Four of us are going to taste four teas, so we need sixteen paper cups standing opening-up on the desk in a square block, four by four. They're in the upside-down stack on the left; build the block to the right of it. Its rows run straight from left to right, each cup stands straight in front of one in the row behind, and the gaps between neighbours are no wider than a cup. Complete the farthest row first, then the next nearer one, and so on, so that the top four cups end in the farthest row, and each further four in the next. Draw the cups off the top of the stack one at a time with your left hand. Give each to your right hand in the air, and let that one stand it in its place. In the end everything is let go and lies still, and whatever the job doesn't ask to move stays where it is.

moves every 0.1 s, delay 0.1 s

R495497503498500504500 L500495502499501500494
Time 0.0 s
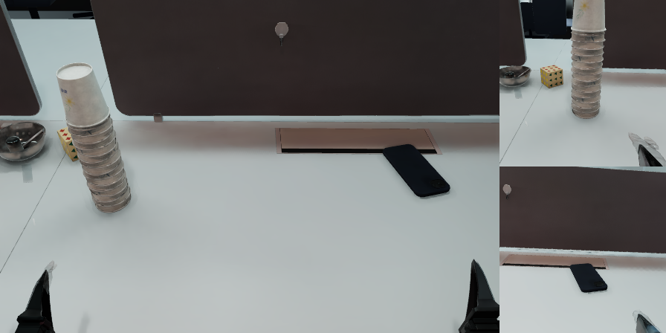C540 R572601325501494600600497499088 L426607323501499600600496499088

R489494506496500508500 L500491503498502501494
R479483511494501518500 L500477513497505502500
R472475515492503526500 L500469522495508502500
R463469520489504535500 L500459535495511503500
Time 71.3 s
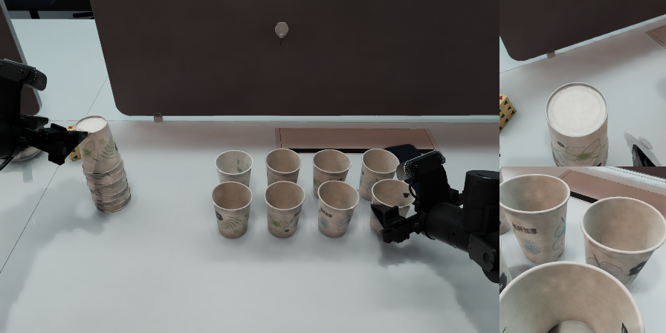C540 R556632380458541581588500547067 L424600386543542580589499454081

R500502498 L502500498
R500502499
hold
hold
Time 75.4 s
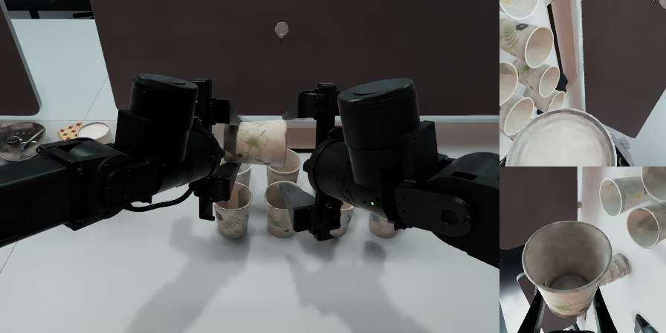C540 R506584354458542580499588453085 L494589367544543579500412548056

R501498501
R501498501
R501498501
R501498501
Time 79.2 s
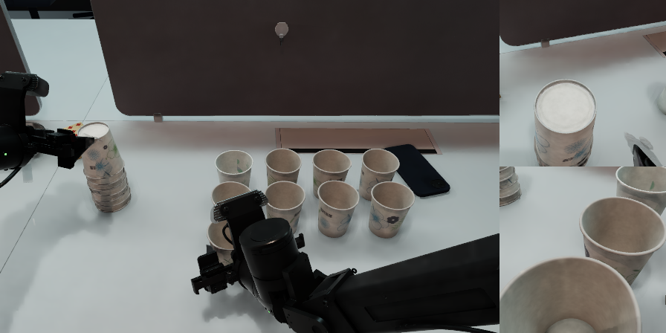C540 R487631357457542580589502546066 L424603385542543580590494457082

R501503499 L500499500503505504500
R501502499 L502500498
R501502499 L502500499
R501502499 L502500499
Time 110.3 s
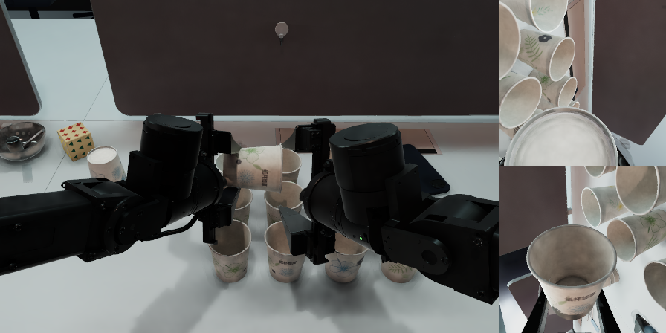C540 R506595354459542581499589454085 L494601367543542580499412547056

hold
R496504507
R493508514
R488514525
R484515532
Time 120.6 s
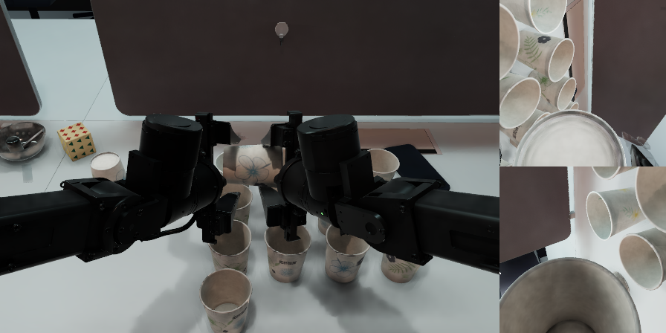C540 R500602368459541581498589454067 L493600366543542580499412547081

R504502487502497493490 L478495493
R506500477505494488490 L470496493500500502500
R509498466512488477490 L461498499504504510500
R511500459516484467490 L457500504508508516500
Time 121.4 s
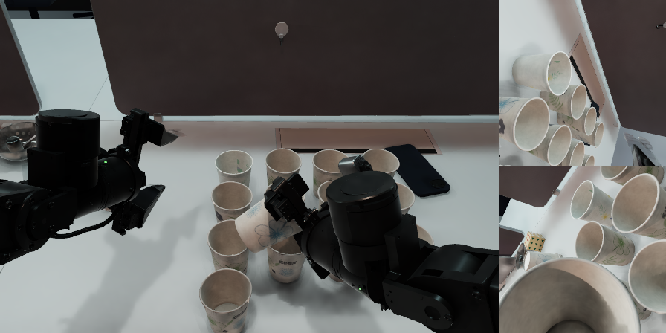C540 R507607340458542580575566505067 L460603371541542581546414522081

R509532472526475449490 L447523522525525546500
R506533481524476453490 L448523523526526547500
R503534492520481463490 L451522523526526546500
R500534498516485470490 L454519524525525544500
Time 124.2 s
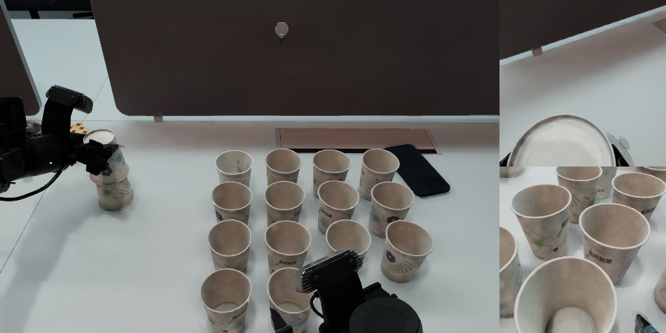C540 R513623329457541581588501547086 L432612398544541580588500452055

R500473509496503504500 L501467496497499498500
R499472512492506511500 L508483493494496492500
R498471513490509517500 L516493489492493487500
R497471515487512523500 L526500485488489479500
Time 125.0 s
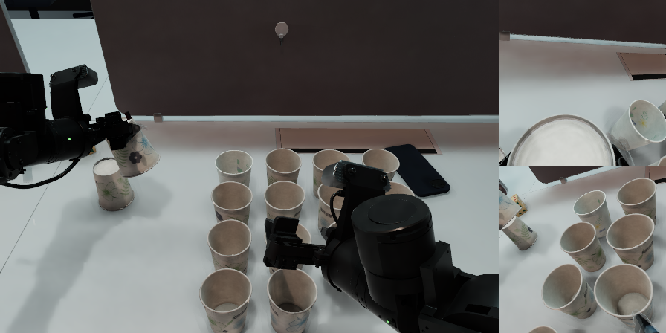C540 R509599342458540581579560512086 L454603386545543578583447482055

R496484518480519538500 L551498473478478460500
R497490517479518538500 L551497473478477460500
R496493517480518537500 L550497474478477460500
R496498515481517535500 L547498475479477462500
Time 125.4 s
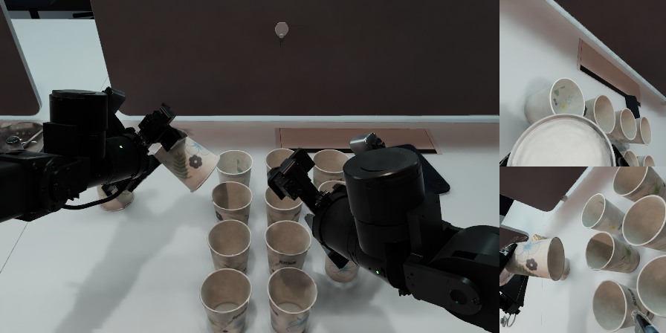C540 R508595349458541581543588478086 L476602376545543578548414519055

R496500514483516533500 L544499476480478464500
R497500512485514528500 L537499480483481469500
R497498511488512525500 L531498483486484473500
R498497508491508518500 L520499489490487481500
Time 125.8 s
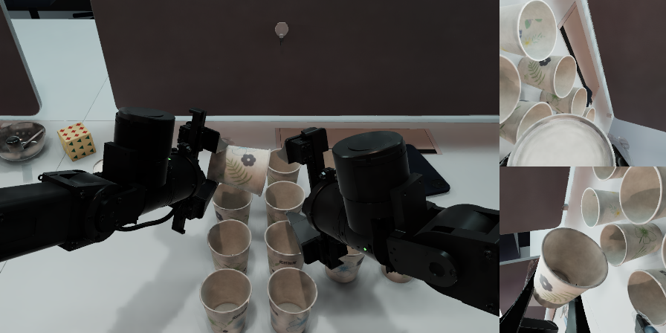C540 R506595353458542581508590458086 L492600368545542579509410542055

R498498505494506512500 L513501493492490487500
R499498503497503506500 L504502499496494493500
R500500501498502503500 L500500501498497497500
L498500502
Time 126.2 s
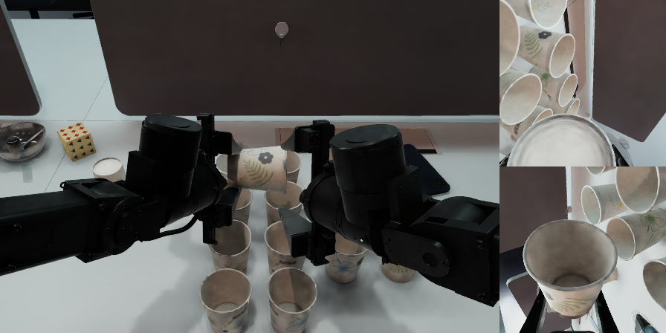C540 R506595354458542581499589454086 L494600367544542579499412547055

L498500502
L498501501
L498501501
hold
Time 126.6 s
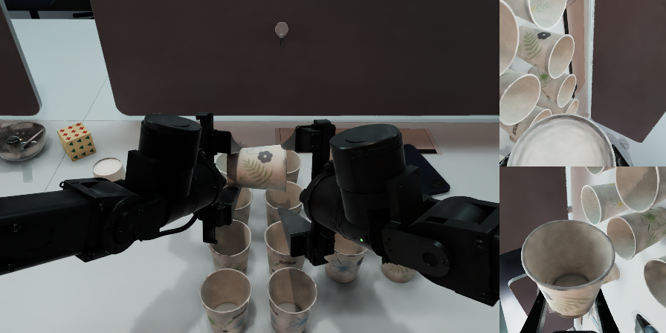C540 R506595354458541581498589454086 L494600367544542580499412547055

hold
hold
hold
hold
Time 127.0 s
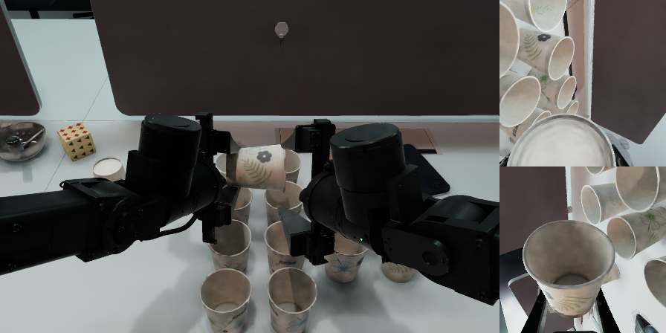C540 R506595354459542581498588453086 L493601367543542580499412547055

hold
R497504508
R494507515
R490511524
R486511530
R487510527
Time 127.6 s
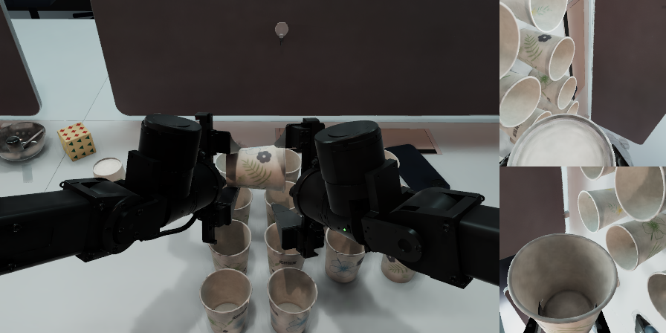C540 R502601363460543581498588452086 L493601367543542580499412547055

R489506521502498500500
R493500511503498501472
R497498504502498501472
R498497500501499501484
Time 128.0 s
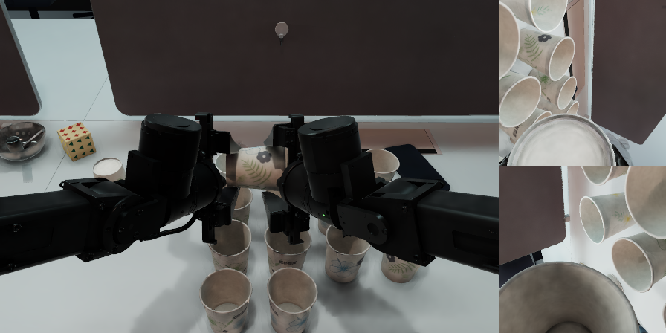C540 R501602368460542581498588453067 L493601367543542580499412547055

R498499499501499500492
R498499499501499500492
R498498499501499500492
R498499499 L500499500500500500527
R498499499 L500499500500500500527
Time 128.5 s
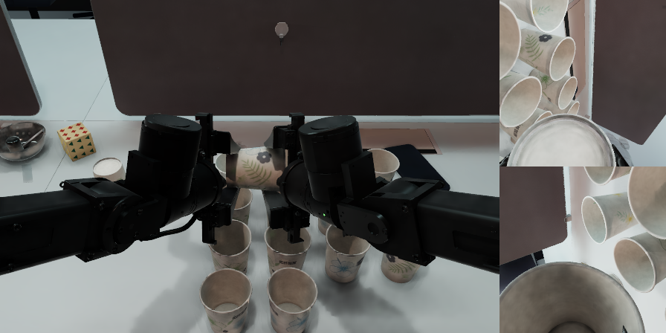C540 R501602368459542581498589454067 L493601367543542580499412547063

R500499498 L495498497500500500518
R503500497 L489497494
R514500485503497494490 L478495491500500501500
R524499474506494489490 L471495491500501502500
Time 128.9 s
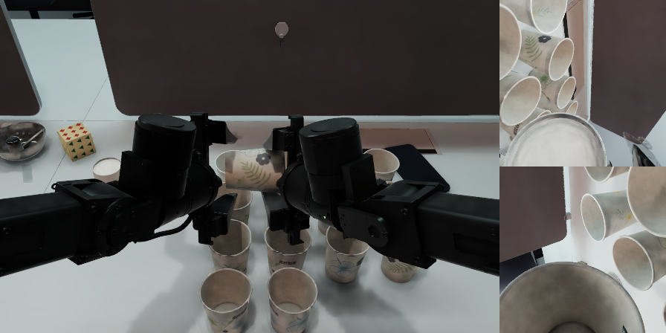C540 R502603365459542581502589454067 L490599366543542580498412547081

R536498462512489477490 L463498497504506509500
R543499455516484467490 L459501502508510516500
R547500451521479457490 L455508509513514525500
R547503449523476450490 L456512513517518532500
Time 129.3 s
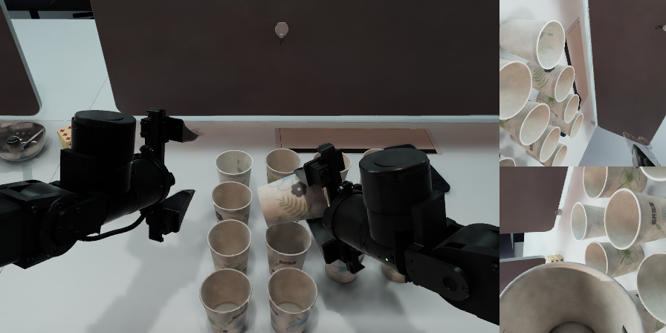C540 R518601349458540581540589477067 L473599367541542581516409539081

R541506455525474446490 L453519517521522539500
R535509462525473444490 L451521520523524543500
R521523476523474447490 L449525521525526545500
R511535488522476450490 L450525521526527546500
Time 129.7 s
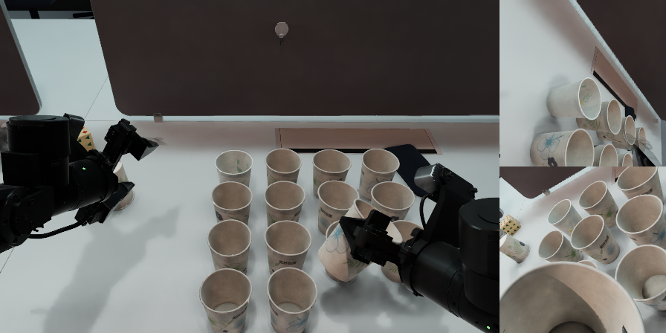C540 R532606334458541581588538527067 L449610375541543581570429503081

R503546496517481460490 L453525521526527545500
R501545501516485470490 L457523521525526544500
R500544503510491484490 L464518519523523539500
R499541503506496493490 L470516517520521534500
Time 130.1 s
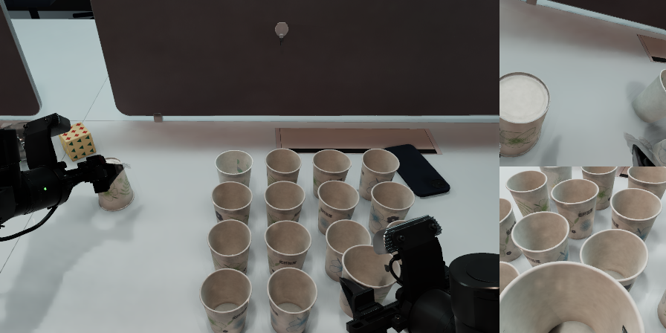C540 R533623333458544579589503545067 L432620382541543580591470470081

R498528503504499499490 L480511512515516525500
R499518503503500501490 L488507508511512517500
R499506503503500502490 L497502504507507509500
R500501502 L502499501503505504500
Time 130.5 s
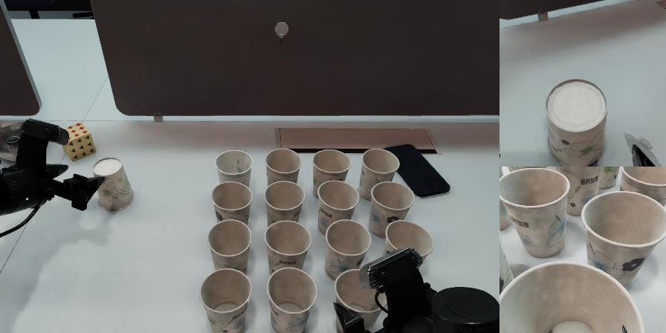C540 R533633333458543580588501547067 L425624386542543580589497455081

L503498500501503501500
L503500499
L503501498
L503501498
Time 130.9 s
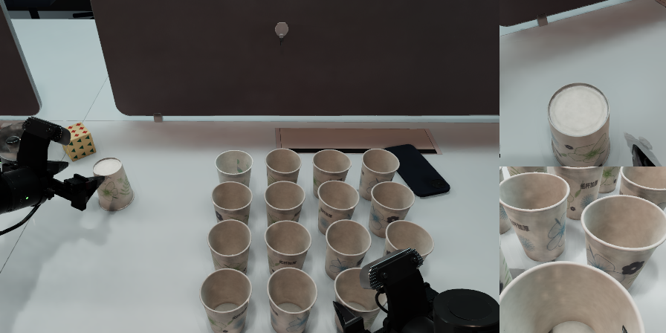C540 R533632334457541580588501547067 L425623386542543580589499454081

L502501498
hold
hold
hold
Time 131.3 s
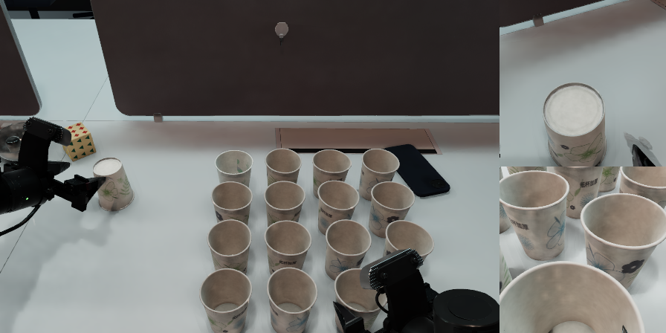C540 R533632334457542580588501547067 L426623386543542579588498453081

R500503500 L503505506
R500506500 L507509512
R500507500 L512514521
R500507500 L516515528
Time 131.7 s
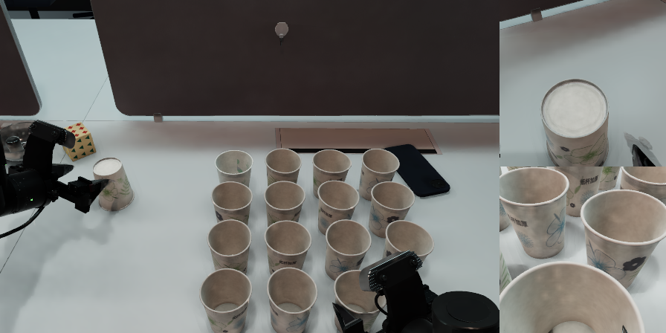C540 R533633334457541581588501547067 L427628389544544579588498452081

R501507499499500499520 L513514526502499500493
R501507498498500498520 L509510521502498500493
R501505496498500499514 L504502512502498500470
R502501496 L500498506502498500474
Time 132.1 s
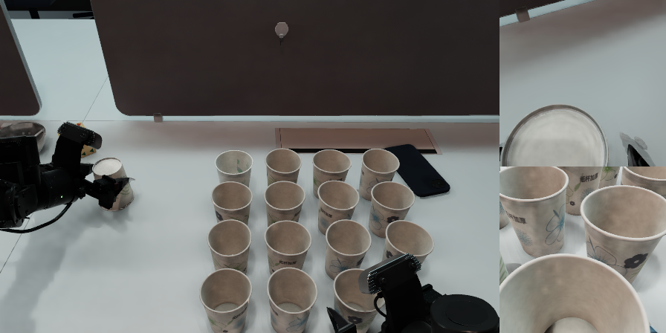C540 R533635334457541581588501547086 L433633396544543579587499452060

R504496492 L498491504502499500485
R506492489 L498487503501499500493
R507487487 L499471502501499499493
R507485486497500498500 L499456501501499499493
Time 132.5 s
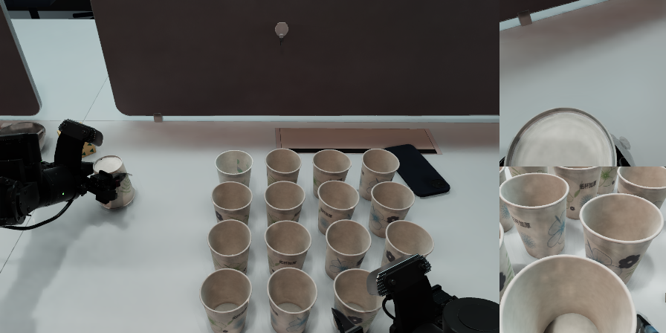C540 R535629330457539581588501547086 L432627397544543579588499452056

R503482491497501498500 L499443501
R499479496497501498500 L500443499
R494475504496502502500 L500452497
R490472509495503505500 L501460497497498498490
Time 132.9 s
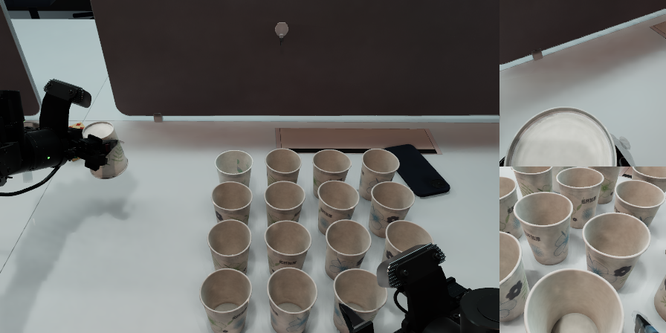C540 R534621330457541581588502547086 L432609398544541580588500452056

R487471512492507512500 L508477494494495492490
R486470514490510517500 L515490490492493487504
R484470517487513523500 L527497485488489479500
R482471518485515527500 L534498482486486474490
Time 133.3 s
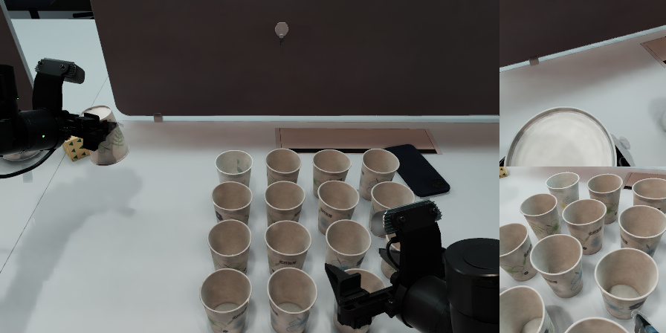C540 R527608335457541580590524536086 L437605394544544579590482460056

R481474518483517532500 L542494480484482469490
R481475518482519535500 L545493478483480466504
R482479519480520537500 L549494475481479462500
R482481519480520538500 L551494474480477460490
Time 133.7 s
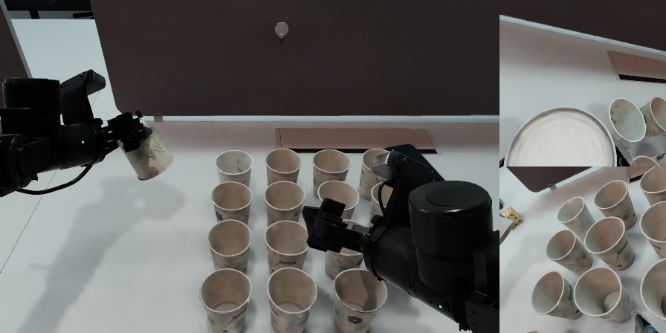C540 R518598344457541581572569503086 L460604383545544578577436491056

R482487519480520538500 L552494474479477460490
R482491518481520537500 L551494475479476460504
R484495516482518534500 L546495476480477462500
R485497515484517532500 L544495477481478464490
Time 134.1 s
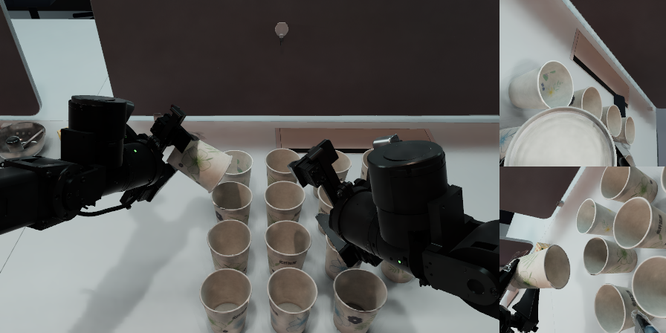C540 R511596349458542580538589474086 L479603374545544578543413524056

R488497513486515528500 L537494481484481468490
R489496511488514525500 L532495484486483472504
R493495508492510518500 L521495490491487480500
R496496506495507512500 L513496494494490486490
